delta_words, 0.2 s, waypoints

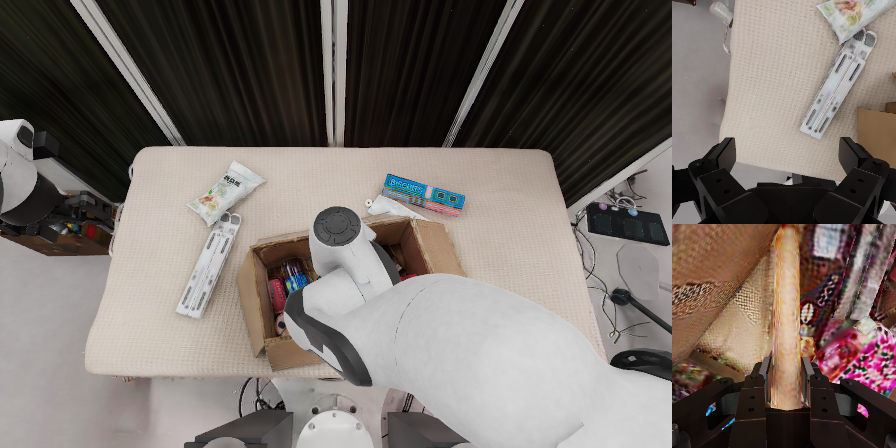R 1 798 202, 0 100 0, 78 0 -62, 24. L -426 551 225, 0 100 0, 98 0 20, 85. Camera 862, 0 92 40, 100 0 0

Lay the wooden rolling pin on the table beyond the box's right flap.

R right 1 up 26 near 5 tipaway 0 close 23
